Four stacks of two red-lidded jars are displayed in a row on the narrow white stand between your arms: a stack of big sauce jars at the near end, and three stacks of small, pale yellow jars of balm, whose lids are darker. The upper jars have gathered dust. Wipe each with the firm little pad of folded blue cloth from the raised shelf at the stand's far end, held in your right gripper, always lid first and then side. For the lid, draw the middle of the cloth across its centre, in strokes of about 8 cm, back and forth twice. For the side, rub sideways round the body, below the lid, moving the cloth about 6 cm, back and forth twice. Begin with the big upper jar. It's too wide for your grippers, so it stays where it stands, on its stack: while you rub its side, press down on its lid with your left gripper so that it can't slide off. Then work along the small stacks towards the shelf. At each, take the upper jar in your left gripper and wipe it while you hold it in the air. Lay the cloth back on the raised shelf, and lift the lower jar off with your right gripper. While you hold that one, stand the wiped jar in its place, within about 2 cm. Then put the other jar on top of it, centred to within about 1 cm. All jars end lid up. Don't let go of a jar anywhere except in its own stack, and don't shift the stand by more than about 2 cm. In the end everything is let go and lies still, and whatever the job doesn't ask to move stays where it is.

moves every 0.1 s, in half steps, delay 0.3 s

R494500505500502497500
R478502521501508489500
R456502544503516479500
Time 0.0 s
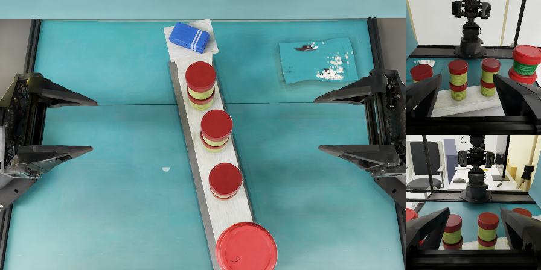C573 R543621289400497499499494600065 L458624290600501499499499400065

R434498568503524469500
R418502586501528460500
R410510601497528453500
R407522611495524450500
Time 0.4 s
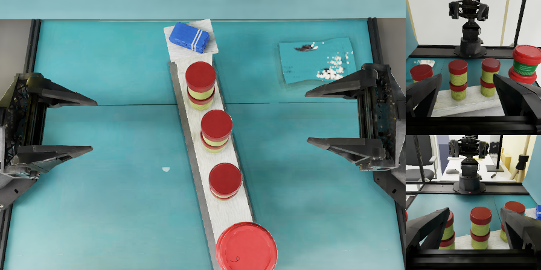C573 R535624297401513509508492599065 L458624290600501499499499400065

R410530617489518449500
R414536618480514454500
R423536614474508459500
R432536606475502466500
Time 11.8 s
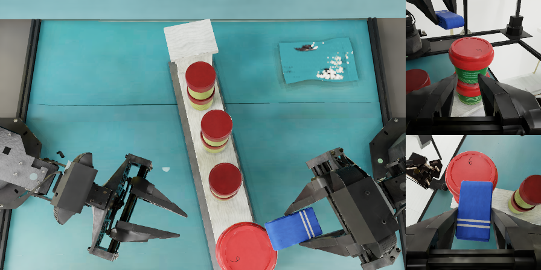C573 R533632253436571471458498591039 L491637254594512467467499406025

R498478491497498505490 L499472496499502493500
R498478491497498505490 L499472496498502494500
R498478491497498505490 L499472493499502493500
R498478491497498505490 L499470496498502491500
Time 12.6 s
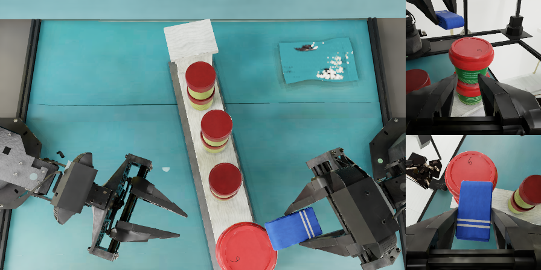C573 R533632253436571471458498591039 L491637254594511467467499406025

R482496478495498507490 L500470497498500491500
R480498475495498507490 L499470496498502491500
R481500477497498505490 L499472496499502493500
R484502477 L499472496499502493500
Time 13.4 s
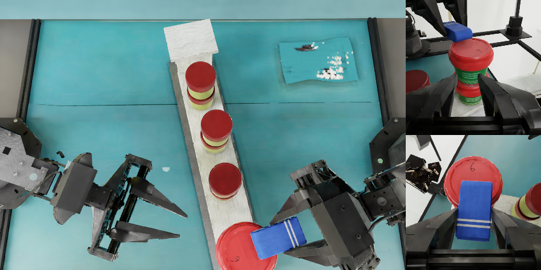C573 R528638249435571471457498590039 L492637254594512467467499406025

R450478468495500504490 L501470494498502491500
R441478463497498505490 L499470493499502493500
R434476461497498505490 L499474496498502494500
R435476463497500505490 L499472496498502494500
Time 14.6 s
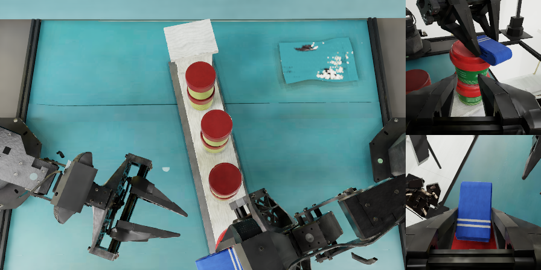C573 R509638240436571471458498591039 L492637254594512467467499406025

R572480524497498505490 L499472496498502491500
R570480522495498504490 L499470496498500491500
R566482520495498504490 L500470497498500491500
R551482515497498505490 L500474497498500494500
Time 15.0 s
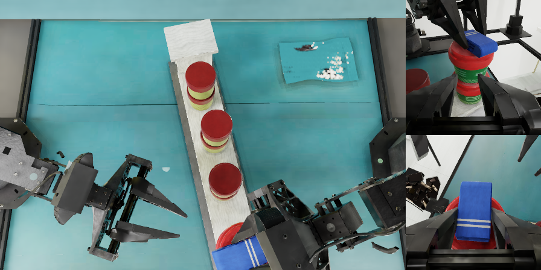C573 R517638244435571472458498591039 L491637254594512467467499406025

R539484509497498505490 L499472496499502493500
R514484498 L499474496499502493500
R498484491 L498472494499502493500
R473484480 L499474496498502494500
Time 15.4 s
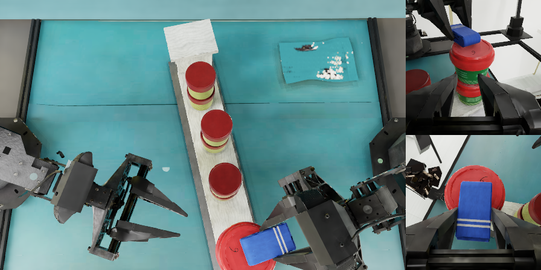C573 R526638248435570471458499591039 L492637254594511467467499406025

R456480472 L500472497498500494500
R439478465 L499472496498500494500
R434478461 L499472496498502491500
R435476463 L499470496498502491500
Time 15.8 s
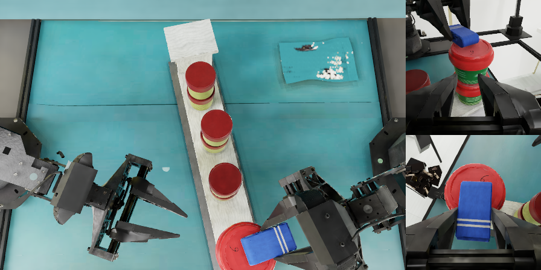C573 R521638246435571471458499591039 L492637254594512467467499406025

R439474465 L499472496499502493500
R453472471497500505490 L499474496498500494500
R466474478497500505490 L499472496498500494500
R491474489497498505490 L499472496499502493500
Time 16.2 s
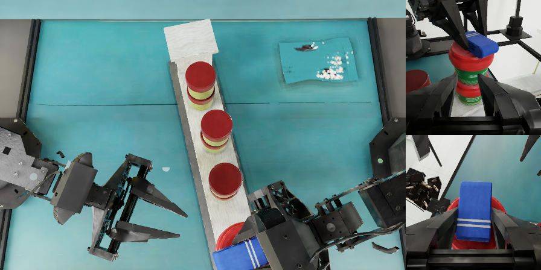C573 R511638241436571471458499591039 L492637254594511467467499406025

R507474496497498505490 L499472496499502493500
R530474509497500505490 L499472496499502493500
R550474516497500505490 L499470496498502491500
R564476524497500505490 L499470496498502491500
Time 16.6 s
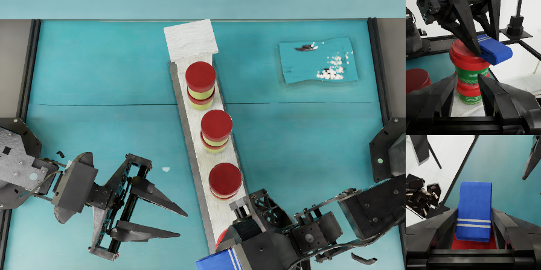C573 R508638239436571471457499590039 L491637254594512467467499406025

R571478527497500505490 L499472496496500493500
R570480525497500505490 L500472497498500494500
R565480522497500505490 L500472497498500494500
R550482513495498504490 L499472496499502493500
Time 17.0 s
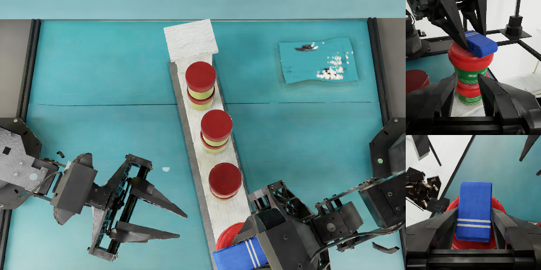C573 R517638244436571471458498591039 L491637254594511467467499406025

R538484508 L499470496499502493500
R528476505 L499470496498502491500
R524464504 L499470496498500491500
R524458498498506504490 L499470496498500491500
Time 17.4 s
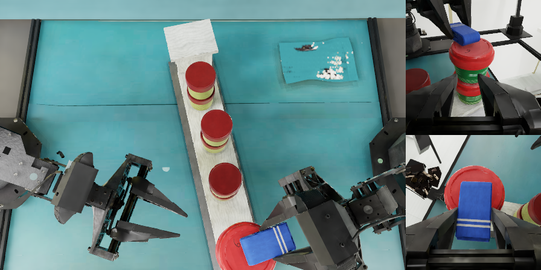C573 R526637248435570471458499591039 L491637254594512467467499406025

R525454492498512504490 L499472496499502493500
R524464475499522506490 L509470492499502493500
R519472463498530507490 L520466486499502496500
R517480455501534507490 L540462480
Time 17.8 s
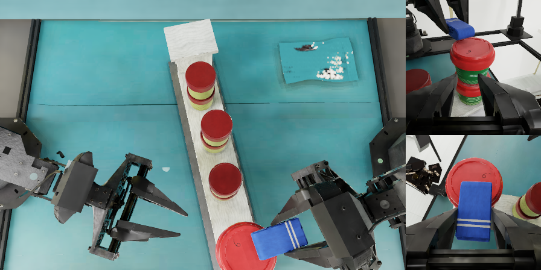C573 R530635248435572475465500594039 L492637254594511467467499406025

R513484456502536506490 L555458475500502500500
R514486457504536507490 L562454472
R512486459504536507490 L564452470500500500500
R514486460502536506490 L564460470501500504500
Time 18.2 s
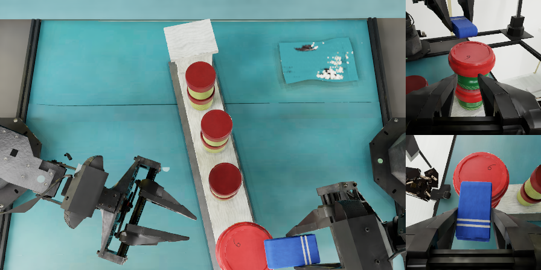C573 R533636243431572489485501599039 L498636252594514467467499406025

R515486459499538506490 L561468467504502507500
R514488460499540506490 L545480473504502507500
R515488459499540506490 L527484480504502507500
R513492463499540506490 L511478485
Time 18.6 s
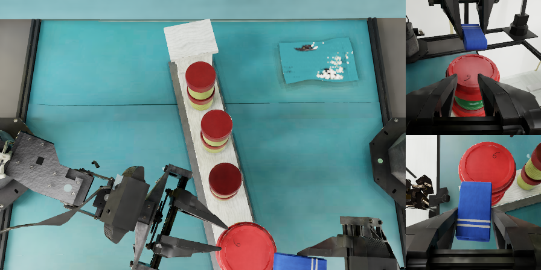C573 R536638236431572510513498599039 L511636248592522468468499405025

R513500466499540506490 L504468489
R506516476498538507490 L500462490498502491500
R504528486497534505490 L500460490497502490500
R501516494497522505490 L498460491498502491500
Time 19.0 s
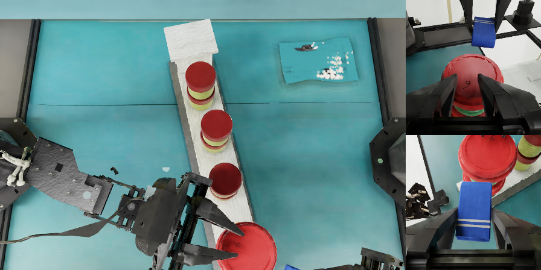C573 R538641230436572526535497594039 L513638247591528469468499405025

R497510497497516505490 L497460490498504491500
R495508497497514505490 L498460491498502491500
R494508499497512505490 L498460491498502491500
R494502499495510507490 L498460491498502491500
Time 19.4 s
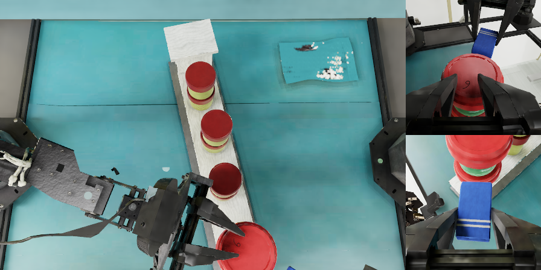C573 R538649229441571538551497586039 L513638247591528469468499405025

R494496502495510507490 L499460493498502491500
R494490502497506505490 L499458493497502490500
R491490505497504505490 L498458491497502490500
R489490506497502505490 L499458493498502491500
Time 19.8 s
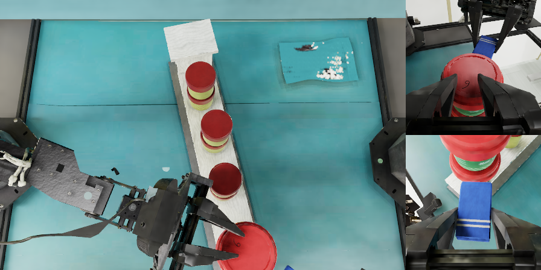C573 R538653229443571540555497583039 L513638247591528469468499405025

R486492509497502505490 L499460493498502491500
R488494510 L498460494498502491500
R492492509 L498460494498502491500
R495488509 L498460491498502491500
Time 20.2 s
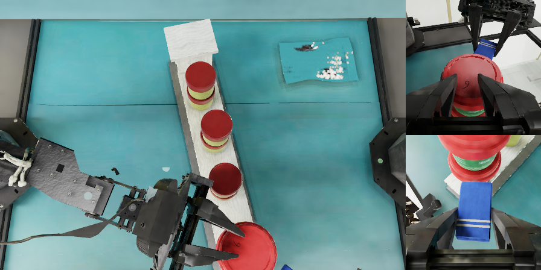C573 R537654229443572540556497583039 L513638247591528469468499405025

R496484508 L498460491498502491500
R498484507 L498460494498502491500
R497482505 L498460494498502491500
R497482505 L498460491498502491500
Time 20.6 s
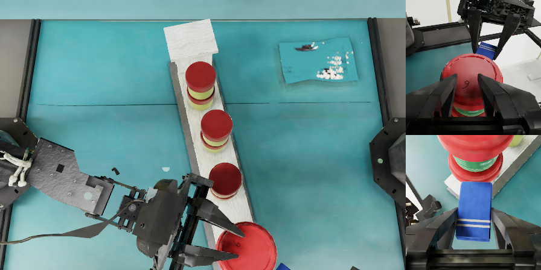C573 R536655230443572540556498583039 L513638247591528469467499405025

R497482505 L498460494496502493500
R497482505 L498460494495500491500
R498482504 L498458494497502490500
R498484504 L498458491498502491500
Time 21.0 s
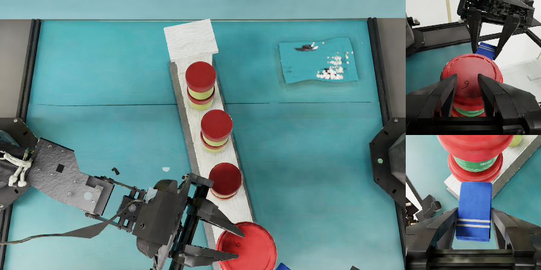C573 R536655230443572540556498583039 L513639246591528468467499405025

R500486503 L496460493498502491500
R500488503 L498460494498502491500
R501490502 L496460493498502491500
R500490503 L498460494498502491500
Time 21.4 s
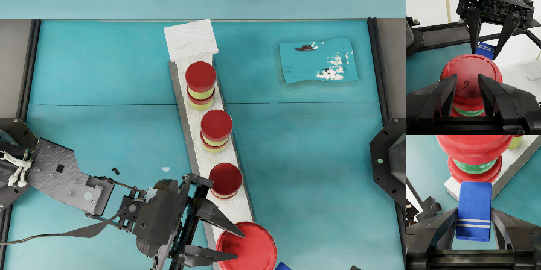C573 R536654230442571541556498583039 L513638247591528468467499405025

R500490503 L498458494498502491500
R500492503 L498458494498502491500
R500492503 L498458494497500490500
R501490502 L498458494497500490500
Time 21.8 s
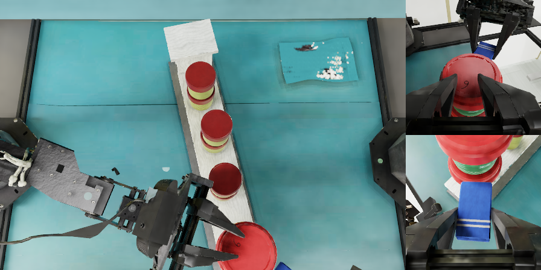C573 R536654230442571541556498583039 L513639246591528468467499406025

R501492502 L498458494497502490500
R500492503 L496460493498502491500
R500492503 L498460494498502491500
R500492503 L498460494498502491500
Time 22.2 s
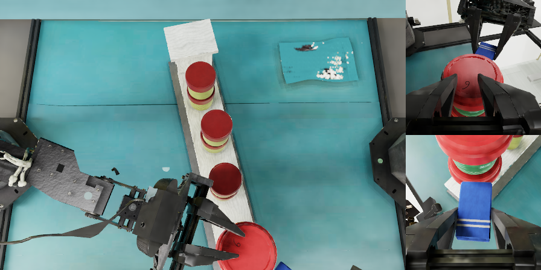C573 R536654230442571541556498583039 L513638247591528469468499405025

R501492502 L508458488498502491500
R501494502 L517456480496502493500
R500496500 L522468476498502494500
L522480474500502497500
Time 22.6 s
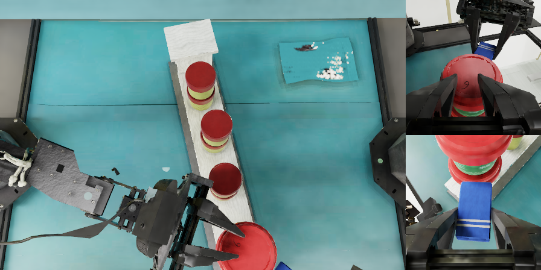C573 R536653230442571540556499583039 L514638246591528469468499405025

R496498508 L512498480501502502500
R492498515 L504508486501502504500
R484498524 L502516483502502506500
R479498528 L502526475504504507500
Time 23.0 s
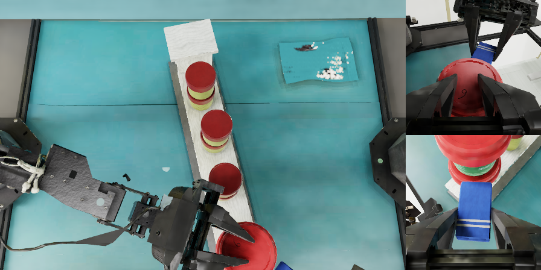C573 R536653231442571540556499583039 L518640244590530469468499405025

R480498527 L502522467504504507500
R484498524 L501520463504504507500
R480498514 L496520467502504509500
R478498508 L490522472501504507500
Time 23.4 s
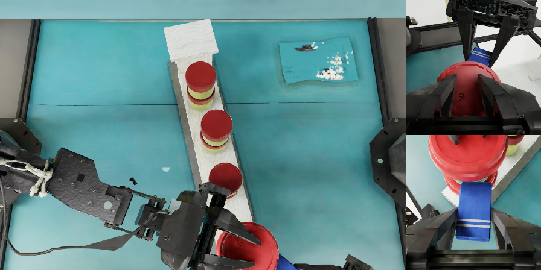C573 R534653234441571539556500583039 L521640243590530469468500405025

R468496496 L488520476501504507500
R458496480 L488520476501506507500
R447496471 L486518477501506507500
R442496468 L488520479501504507500
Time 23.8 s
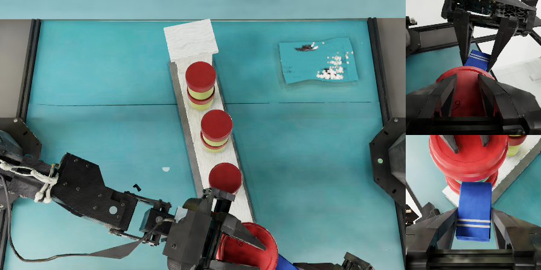C573 R533653233442571539555500584039 L521640242591530470469500405025

R437496477 L486520477501504507500
R433496488 L488520479502504506500
R442496502 L486520477502506506500
R451496510 L486520477501506507500
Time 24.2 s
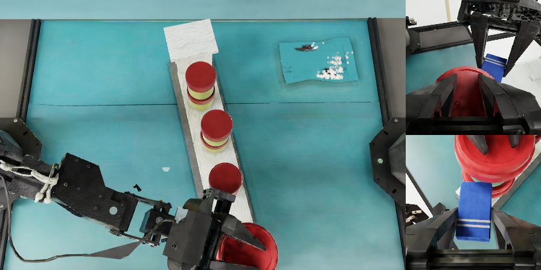C573 R527653226442572539555500584039 L521640242590530470469500405025

R470496514 L486518477501506507500
R486498514 L488518479502504506500
R505498522 L486518477501504507500
R520498525 L485520479501504507500
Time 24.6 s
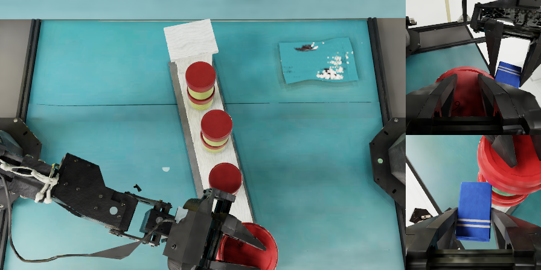C573 R522652225441571538555500584039 L522640242590530470468500405025

R533498540 L486520477502506506500
R536496553500506500490 L485520476502506506500
R529496559500506500490 L485520476501506507500
R521496563501506502490 L485520476501506507500
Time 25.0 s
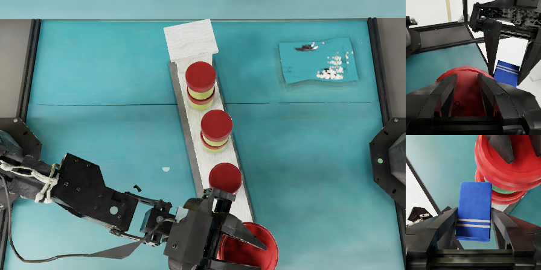C573 R526653226441571538554500584039 L522640242591530470469500405025

R511496551501506502490 L485520476501506507500
R503496541 L485520476501506507500
R492496525504506502490 L486520477501504507500
R483496514503506503490 L485520476501504507500
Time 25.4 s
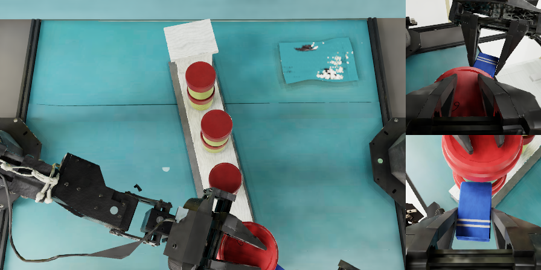C573 R532653233442572538555500584039 L522640242591530470469500405025

R472496497504504502490 L485520476501506507500
R462496482 L485520476502506506500
R449494470 L485520476502506506500
R442494465 L485520476501506507500
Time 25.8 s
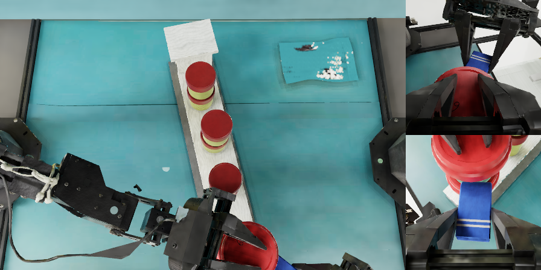C573 R533653234442572539555499583039 L522640242591530470469500405025

R437494474 L485520479502506506500
R433494485 L486520477501504507500
R440494500 L485520479501504507500
R451496510 L484520477501504507500
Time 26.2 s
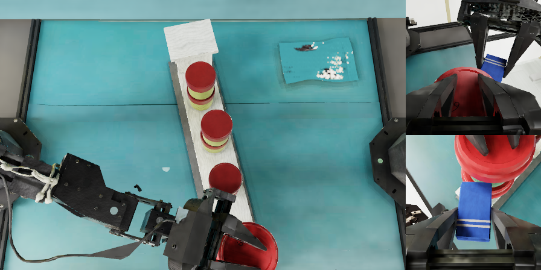C573 R526653226442571539555499584039 L522640242591530470468500405025

R473498512 L485518479501506507500
R487498513 L485518476501506507500
R505498519 L484520477502506506500
R522498523 L484520477502506506500
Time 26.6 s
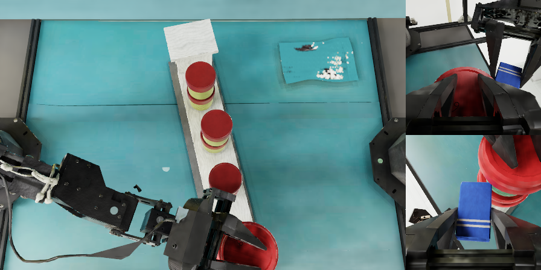C573 R522652225442571539555499584039 L522640242591530470469499405025

R533498540 L484520477502506506500
R536496553 L484520477502506506500
R530494558500506500490 L485518476501506507500
R521496563501506502490 L485520476501504507500
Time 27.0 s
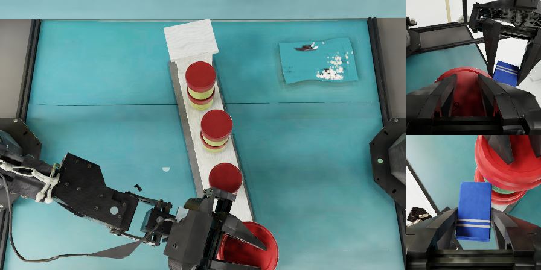C573 R526653226441571539554499584039 L522640242591530470469500405025

R511496551 L484520477501504507500
R503496541 L484520474501506507500
R504498520501506502490 L479514487502506506500
R507496502501506502490 L473510499502506509500
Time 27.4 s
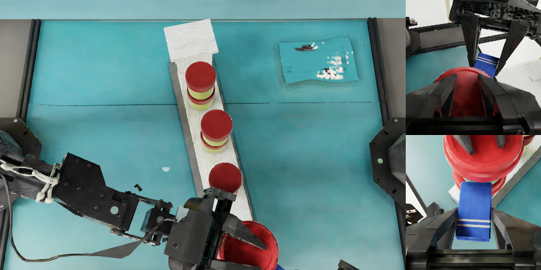C573 R532653233442572538554500584039 L522640242591530470469499405025

R520494486501502502490 L473484505500504500500
R531492469501496502490 L474462509499504493500
R536480483500484500490 L475440510496502485500
R535468507500474500490 L475420513492502478500
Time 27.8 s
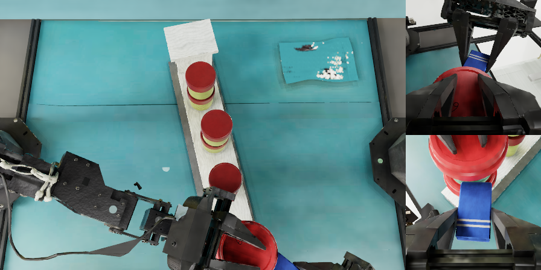C573 R534653235443571541557499582039 L521640242590530469467499405025

R531460537500468500490 L455420521491500476500
R526460546500466500490 L435428528494500477500
R522462552500466500490 L424450534495496481539
R520464556502466499490 L424464537496494483539
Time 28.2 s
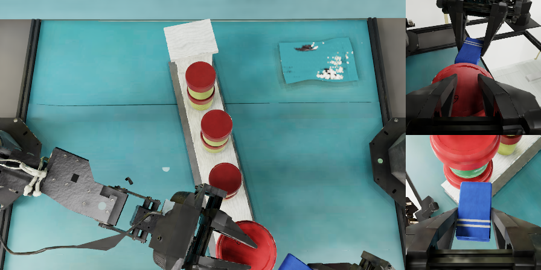C573 R541646237437571531544500590039 L515636244591525467466499406025

R514466558502466499490 L432484543495486488525
R512468558502468499490 L442496549497478490506
R502470556500470500490 L450508549496472493500
R496474555502470499490 L456516547496470495500
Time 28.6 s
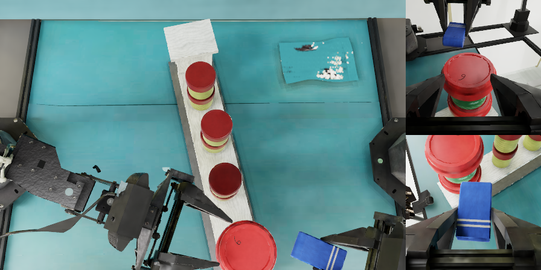C573 R544639246432570519526500596039 L505636250594520471471500404063

R486476556500472497490 L460520549495468497500
R479478556500474497490 L460522552495468497500
R475478554497474497490 L461524550497468497500
R472478551497474497490 L461528550499468498500
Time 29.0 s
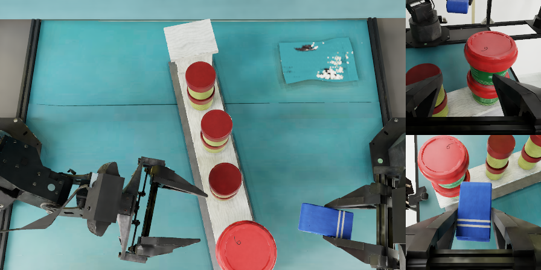C573 R545632258429570506508499600039 L498644259597521489488501401063

R471476550496476498490 L473538543500474497500
R468474550496476498490 L484550537500478497500
R464472548494476499490 L497542521500486497500
R462472542490480500490 L504528507
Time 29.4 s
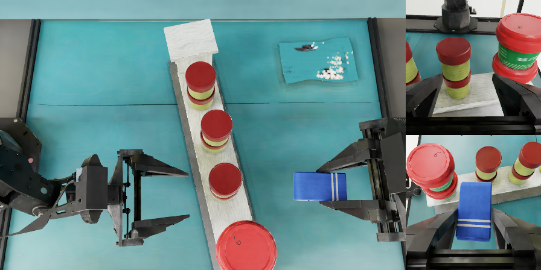C573 R542628270430571496491496599039 L492651269597521508508500400063

R466480525490486500490 L504510499
R468502511490490500490 L502494496
R469516500493492501490 L499486496
R467522501494494499490 L497484497
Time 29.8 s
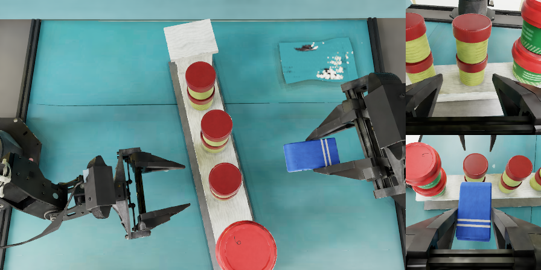C573 R539624280431571488478496598039 L492660272596522515515501401063

R473528502496494498490 L499484496
R477526501495496497490 L499484496
R477524498495498497490 L499484496
R479524497 L499484496
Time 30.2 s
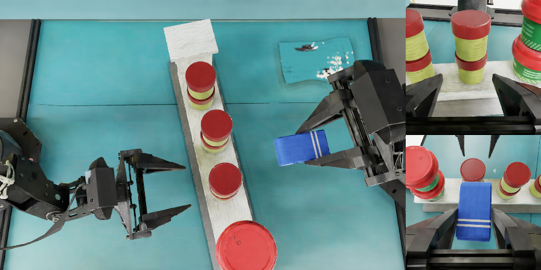C573 R536626281431570484473496596039 L492660272596522515515501401063

R481524495 L499484496
R482524497496498498490 L499484496
R482522497 L499482496
R485516497 L499482496
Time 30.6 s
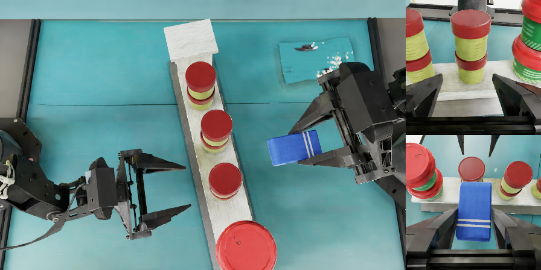C573 R534629281431571483473497596039 L492660272596522515515501401063

R486510496 L497484497
R486510496 L497484497
R486510496 L500482497
R488510495 L499482498
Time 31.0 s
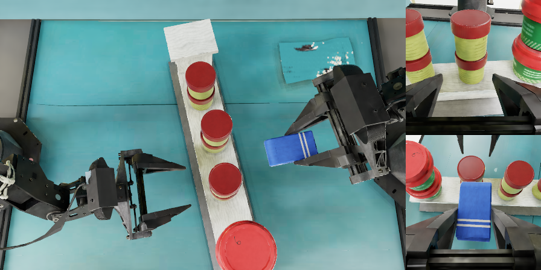C573 R534630282432571482472497596039 L492660272596522515515501401063

R488508495 L497484497
R488508495 L499484498
R488508495 L497484497
R488508495 L499484498
R488508495 L499484498
R491506495 L499484498
R493500498 L499484498
R496498498 L499484498
R497498500 L499484498
